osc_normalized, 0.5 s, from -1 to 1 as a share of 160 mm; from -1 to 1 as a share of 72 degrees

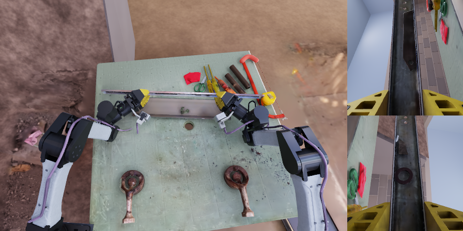R 549 -147 92, 57 81 13, -21 -1 98, 32. L 538 158 93, 63 -77 13, 22 1 -98, 32. Camera 70 32 804, 46 1 -89, 6 -100 2

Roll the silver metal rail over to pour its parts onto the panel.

[0.004, 0.000, 0.035, 0.000, -0.056, 0.001, 1.00, 0.004, 0.000, 0.042, 0.005, -0.058, -0.003, 1.00]
